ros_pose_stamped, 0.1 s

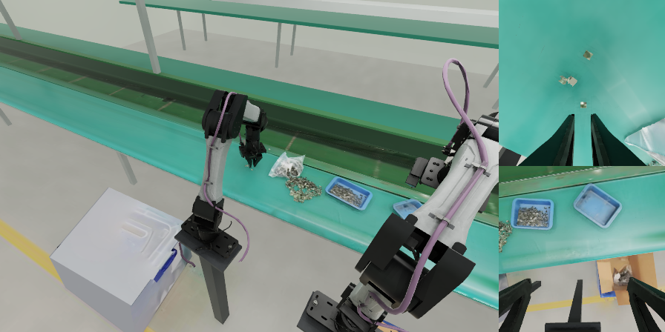R 271 -275 307, 48 1 -88, -2 -100 -2, 90. L 365 305 33, -1 0 -100, 79 -61 0, 15. Camera -301 -134 736, 62 42 -67, 57 -82 0
right_pose: {position: {x: 0.2713, y: -0.2753, z: 0.3068}, orientation: {x: -0.969, y: 0.012, z: -0.245, w: 0.009}}
right_gripper: {position: 0.0896}
left_pose: {position: {x: 0.3647, y: 0.3051, z: 0.0327}, orientation: {x: -0.899, y: -0.439, z: 0.004, w: 0.000}}
left_gripper: {position: 0.0151}

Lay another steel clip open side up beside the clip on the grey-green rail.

left_pose: {position: {x: 0.3643, y: 0.3047, z: 0.0307}, orientation: {x: -0.899, y: -0.439, z: 0.006, w: 0.000}}
left_gripper: {position: 0.0144}
